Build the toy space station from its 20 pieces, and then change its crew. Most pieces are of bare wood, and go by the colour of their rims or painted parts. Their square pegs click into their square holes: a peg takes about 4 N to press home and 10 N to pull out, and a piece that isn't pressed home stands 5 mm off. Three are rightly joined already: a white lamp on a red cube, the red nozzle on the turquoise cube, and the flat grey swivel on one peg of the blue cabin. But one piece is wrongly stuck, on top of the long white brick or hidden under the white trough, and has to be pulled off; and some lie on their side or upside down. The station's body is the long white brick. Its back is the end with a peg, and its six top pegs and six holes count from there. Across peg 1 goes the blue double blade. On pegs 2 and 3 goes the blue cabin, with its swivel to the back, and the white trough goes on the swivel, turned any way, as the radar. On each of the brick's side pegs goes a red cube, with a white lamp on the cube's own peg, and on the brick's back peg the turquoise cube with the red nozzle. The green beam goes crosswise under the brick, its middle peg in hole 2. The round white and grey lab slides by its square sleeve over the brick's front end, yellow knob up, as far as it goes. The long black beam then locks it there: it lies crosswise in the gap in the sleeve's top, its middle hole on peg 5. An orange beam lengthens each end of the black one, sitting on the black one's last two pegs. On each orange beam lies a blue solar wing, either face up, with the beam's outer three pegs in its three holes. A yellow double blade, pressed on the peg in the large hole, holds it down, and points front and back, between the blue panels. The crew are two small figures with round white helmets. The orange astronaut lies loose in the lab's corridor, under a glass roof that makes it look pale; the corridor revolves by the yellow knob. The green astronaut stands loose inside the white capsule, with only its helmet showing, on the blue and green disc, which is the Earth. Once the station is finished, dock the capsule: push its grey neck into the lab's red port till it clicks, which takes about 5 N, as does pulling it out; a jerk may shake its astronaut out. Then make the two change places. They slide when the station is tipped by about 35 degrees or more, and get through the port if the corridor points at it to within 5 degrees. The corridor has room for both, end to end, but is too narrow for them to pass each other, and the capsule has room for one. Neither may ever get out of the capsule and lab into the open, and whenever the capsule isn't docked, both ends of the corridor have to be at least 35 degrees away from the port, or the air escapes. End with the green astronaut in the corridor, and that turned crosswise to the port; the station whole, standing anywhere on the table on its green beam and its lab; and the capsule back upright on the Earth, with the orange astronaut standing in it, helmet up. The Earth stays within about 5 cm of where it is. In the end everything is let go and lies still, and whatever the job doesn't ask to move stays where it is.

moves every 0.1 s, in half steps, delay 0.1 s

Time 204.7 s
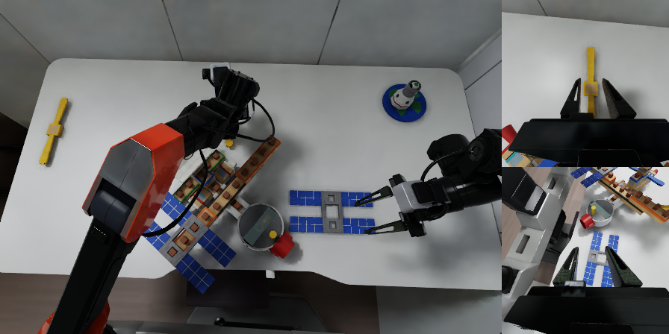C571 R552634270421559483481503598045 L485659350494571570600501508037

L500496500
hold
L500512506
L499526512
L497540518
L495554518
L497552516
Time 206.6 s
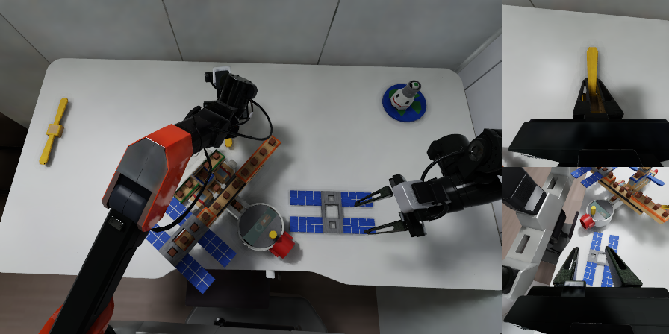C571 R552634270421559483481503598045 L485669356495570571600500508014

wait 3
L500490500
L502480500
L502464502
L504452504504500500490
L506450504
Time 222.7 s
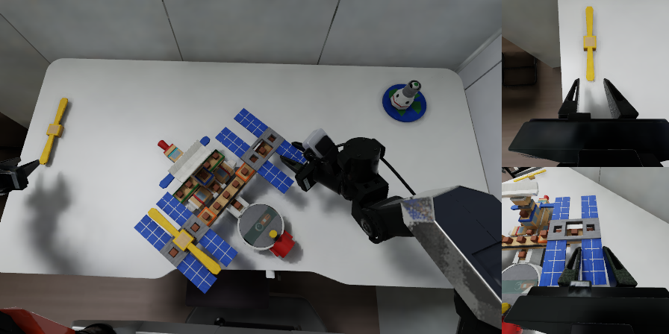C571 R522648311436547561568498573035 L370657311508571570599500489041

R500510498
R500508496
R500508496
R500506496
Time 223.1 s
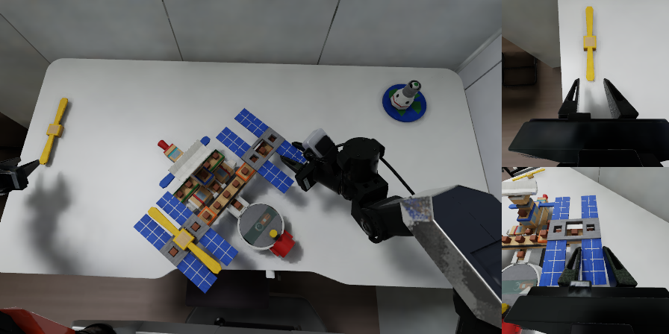C571 R522648311437548561569498573035 L370657311508571570599500489041

R500506496
R500506496
R500506496
R500506496
R500506496
R500504498
R500504498
R500504498
R500504498
R500504498
R502492500496498498490
R505474508494498500490
R501466508
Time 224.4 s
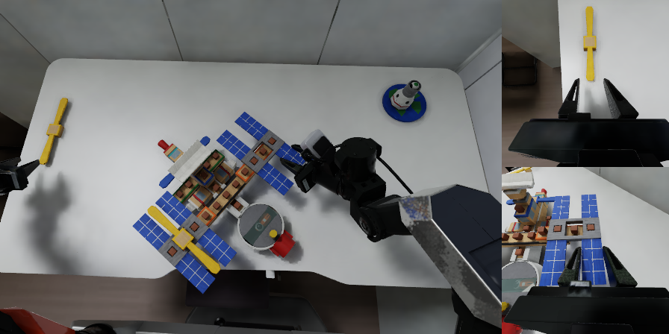C571 R522650311438552558568500573036 L370657311508571570599500489041

R494470504504498504490
R496476506506498506490
R501480508506500506490
R501482508506500506490
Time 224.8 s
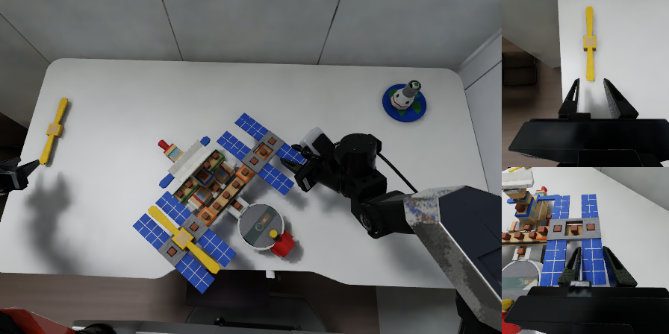C571 R522650311438553557568501573036 L370657311508571570599500489041

R501484508506500506490
R503488508504500504490
R500490506
R500488504
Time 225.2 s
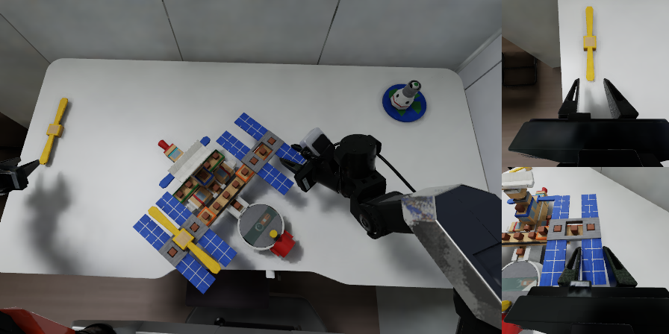C571 R522651311437552557568501574036 L370657311508571570599500489041

R500488504
R502488504
R500488504
R500488504
R502488504
R500488504
R500488504
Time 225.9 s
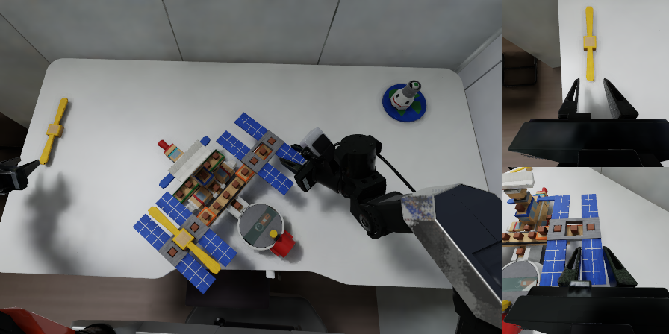C571 R522651311437552557568501574036 L370657311508571570599500489041

R500488504
R500490504
R500490504
R500492504
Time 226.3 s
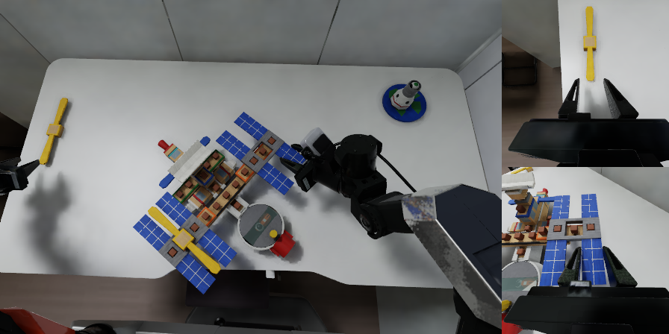C571 R522650311436552558567501574036 L370657311508571570599500489041

R500494504
R500496502
R500496502
hold
R500498502502500500515
R500498502502500500515
R500500500500500500513
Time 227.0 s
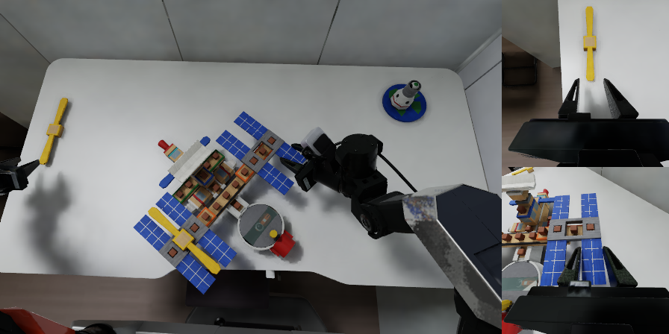C571 R522650311436551558567501574048 L370657311508571570599500489041

hold
hold
hold
hold
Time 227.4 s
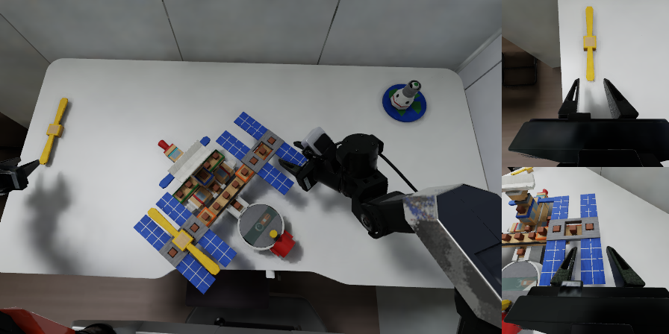C571 R522650311436551558567501574049 L370657311508571570599500489041

R508484493 L500514506
R515466487 L503528512
R523448480 L505544518
R526440476 L507552520
R521456480 L507548516
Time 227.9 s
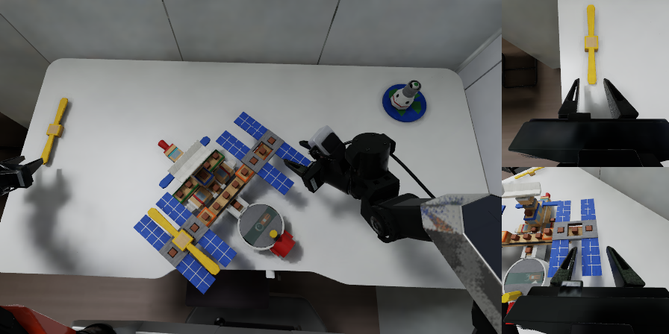C571 R526642308437551558568500574049 L370662314507570571599501489041

R513472489 L505542514
R506492494 L503530512
R504500496 L503522510
L502514506
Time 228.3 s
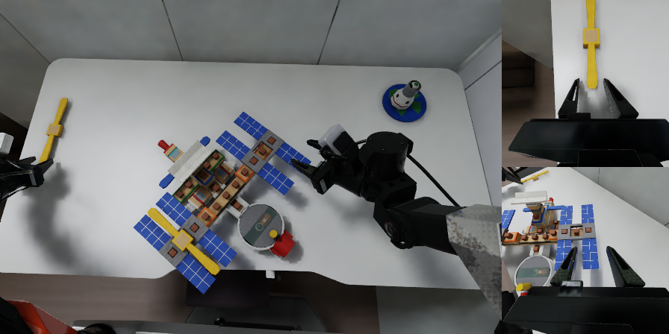C571 R527639307437551558568500573049 L370668316508571570599500489041

L502510506
L502506504500500502460
L502502504500500502460
L502500502500500500473
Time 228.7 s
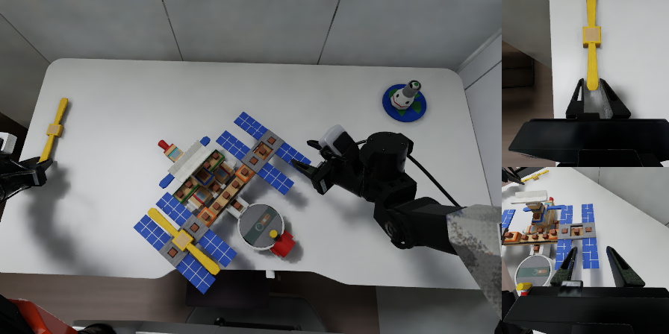C571 R528639307437551558568500574049 L370669317507570571599501489019

L502500502500500500482
L502500502500500500482
L502502502500500500482
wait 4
L498480500
L498458500502500500490
L506430498502508502490
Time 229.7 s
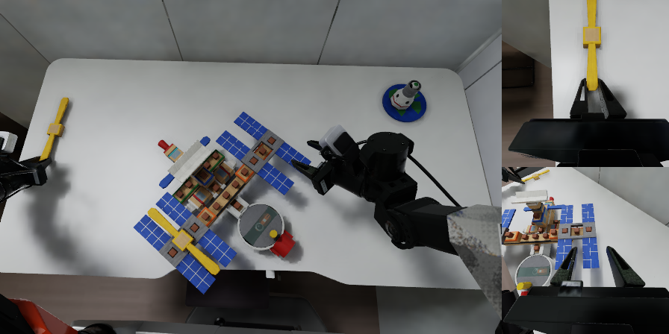C571 R528639307437551558568500574049 L371668316508571569599499489019

L508404501504518506490
L524378502505534510490
L542364501505546512490
L566364497505552512490
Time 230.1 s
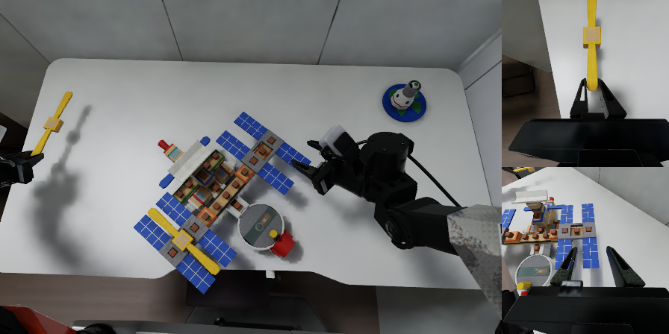C571 R528639307437551558568500574049 L379648315524573564593503463019

L582372496505554512490
L606394490503556510490
L616408490503556510490
L627430487503556510490
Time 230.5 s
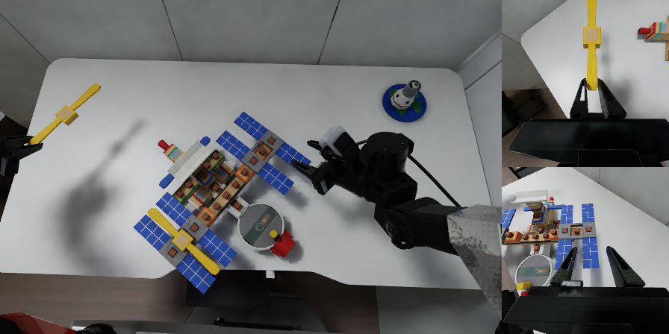C571 R528639307437551558568500574049 L396632312540575553575507434019

L633444484503556510490
L639462480501556510490
L641472480501558510490
R483496493500494496500 L643486480501558508490
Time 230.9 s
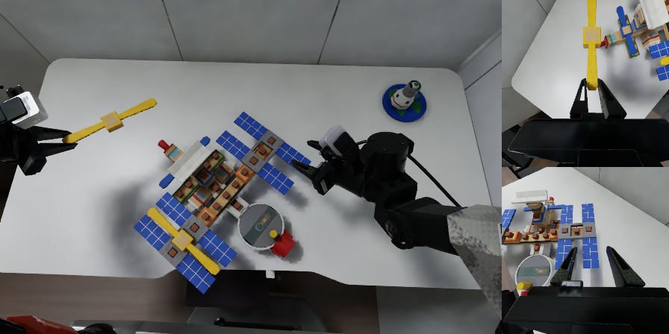C571 R528639307437551558568500574049 L421625309552578535544511411019

R467492484499488492500 L643496480501558508490
R436480475499478486500 L641508476499558508490
R413472466499470482500 L641516476499558508490
R399466461499468480500 L631528478497556508490
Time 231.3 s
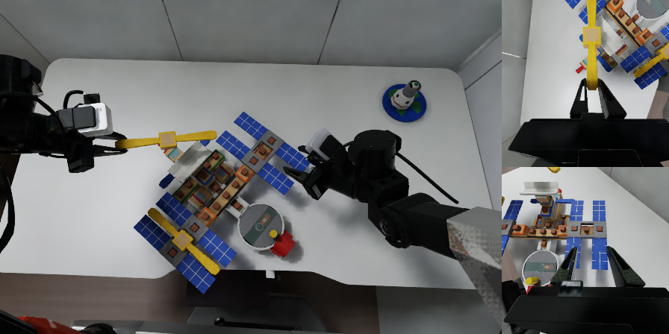C571 R519638301435559547557497582049 L447625305556581516507514401019

R397466459498466478500 L621536479497554508490
R409470464501470482500 L599538483496544506490
R422474472501476486500 L583538486496536504490
R444488480499484488500 L555532490496526504490
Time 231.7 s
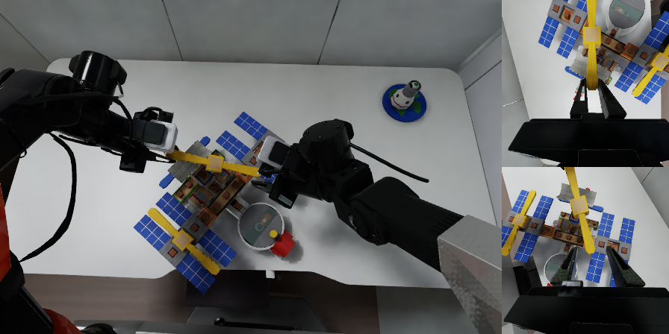C571 R502632294435568534539491592049 L467631302554584498476513404019

R459490487499488492500 L538526493496518504490
R480494495500494496500 L518514497498510502490
R490498501 L506506500
R496502500
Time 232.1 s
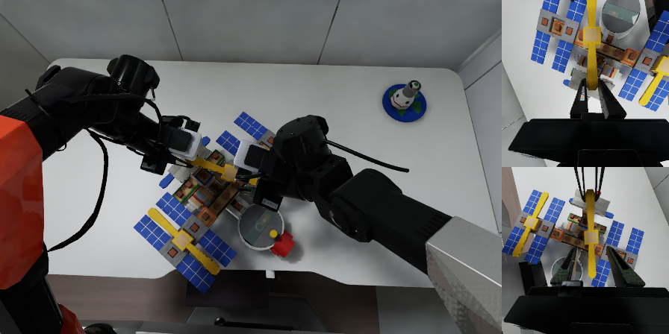C571 R497631292436571530533491594049 L472635301552585492469511406019

R496502500
R496502500
hold
hold
hold
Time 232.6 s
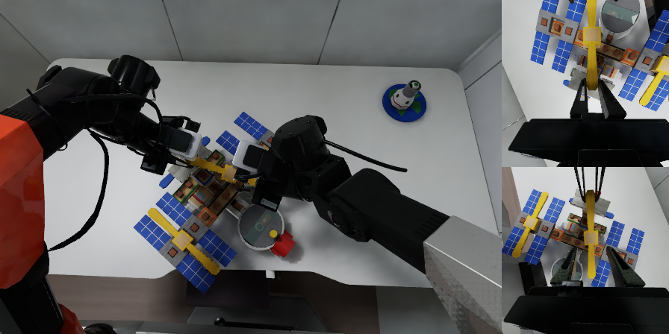C571 R497631292436571530533491594049 L472635301552585492468511406019

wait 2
R494512502
R488524505498500498500
R482534507
R479534510
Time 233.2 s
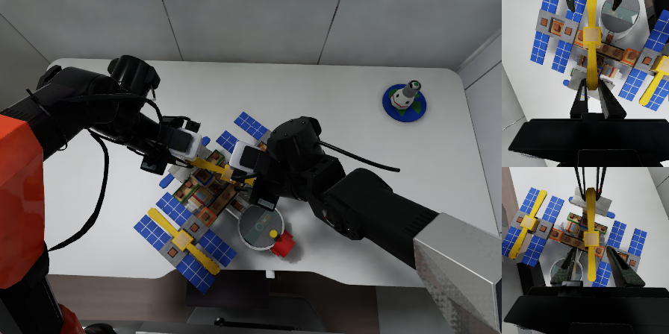C571 R495635293437572529533491594049 L472635301552585492468511406019

R479526510
R481520509
R484512507
R488510505
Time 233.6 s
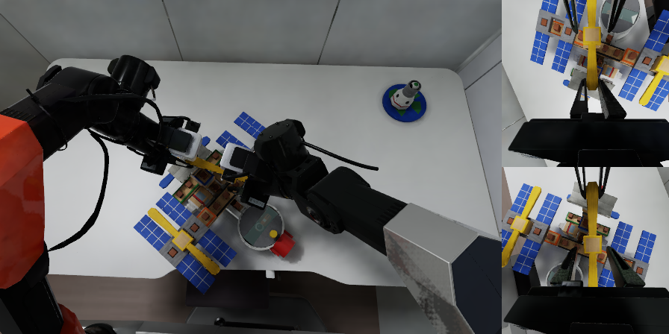C571 R492639294437572529533491594049 L472635301552585492468511406019

R492506505
R494504504
R498500502500500500460
R498498500500500500460
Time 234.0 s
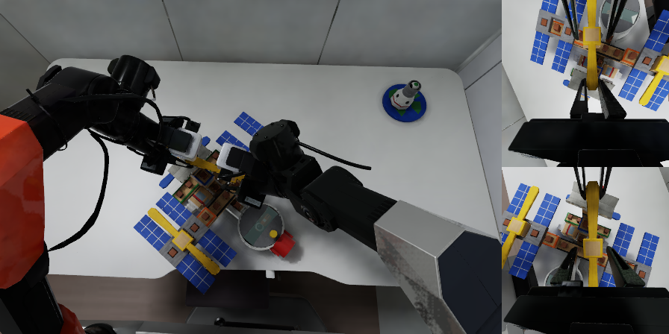C571 R491640295437572529533491594035 L472635301552585492468511406019

R500498500500500500465
R498498500500500500470
R498498500500500500471
R498498500500500500471
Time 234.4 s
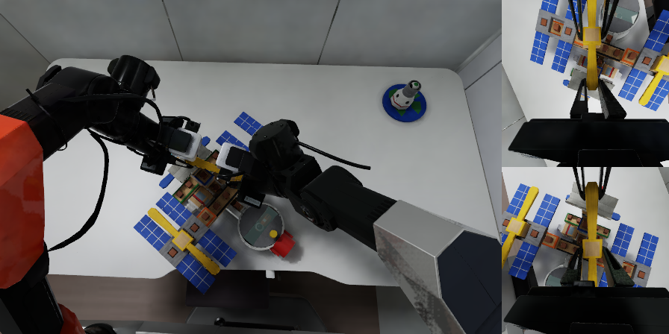C571 R491640295437572529533491594031 L472635301552585492468511406019

hold
hold
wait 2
L502500500500500500514
L502500500500500500514
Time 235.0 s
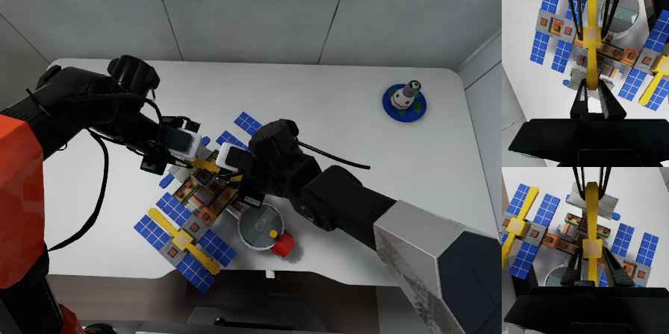C571 R491640295438573529533491594031 L472635301552585492468511406020

L500500500500500500512
hold
hold
hold
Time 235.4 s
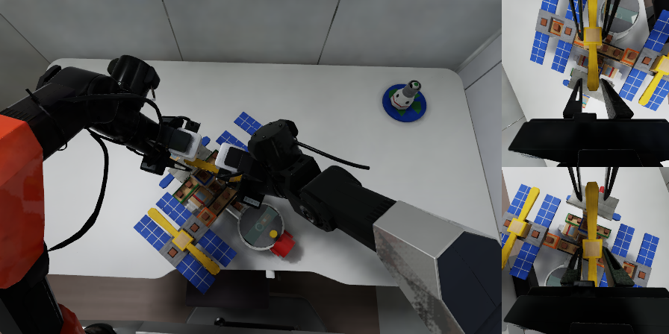C571 R490640295437573528533491594031 L472635301552585492468511406032

hold
L492484501
L482470503
L471452508
L463444509
L466446502
